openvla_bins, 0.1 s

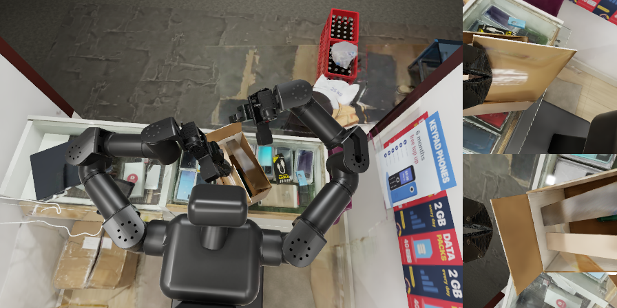R 8 -134 1070, -42 10 90, -88 22 -43, 0. L -19 72 992, 39 50 77, -88 46 15, 0. Camera 1289, 1 -38 -93

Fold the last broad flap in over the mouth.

125 124 135 128 128 128 0 136 127 134 132 127 128 0
